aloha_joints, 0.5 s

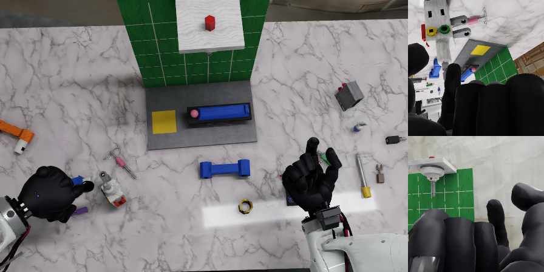R joints -4 -32 -66 -118 -162 -31 76, 395 -269 283, 68 -39 63, -67 -67 31, 19, tips -13 -143 195, -2 -163 187, -30 -137 94, -13 -136 82, 2 -128 80. L joints 15 7 26 -119 48 -11 22, 315 253 179, -10 -28 -96, 88 -48 5, 30, tips -34 147 187, -23 176 182, -29 139 85, -18 136 76, 1 130 70. Camera 165 -24 1124, 29 0 -96, -2 -100 0
[0.256, 0.123, 0.450, -2.075, 0.843, -0.192, 0.391, 0.32, -0.034, 0.147, 0.187, -0.023, 0.176, 0.182, -0.029, 0.139, 0.085, -0.018, 0.136, 0.076, 0.001, 0.130, 0.070, -0.077, -0.558, -1.156, -2.053, -2.823, -0.539, 1.327, 0.21, -0.013, -0.143, 0.195, -0.002, -0.163, 0.187, -0.030, -0.137, 0.094, -0.013, -0.136, 0.082, 0.002, -0.128, 0.080]

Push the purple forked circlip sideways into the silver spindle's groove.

[0.345, 0.129, 0.436, -2.096, 0.793, -0.063, 0.383, 0.30, -0.034, 0.147, 0.187, -0.024, 0.176, 0.182, -0.029, 0.139, 0.085, -0.018, 0.136, 0.076, 0.001, 0.130, 0.070, -0.077, -0.558, -1.156, -2.053, -2.823, -0.539, 1.327, 0.24, -0.012, -0.143, 0.194, -0.002, -0.162, 0.187, -0.030, -0.137, 0.094, -0.013, -0.136, 0.082, 0.002, -0.128, 0.080]
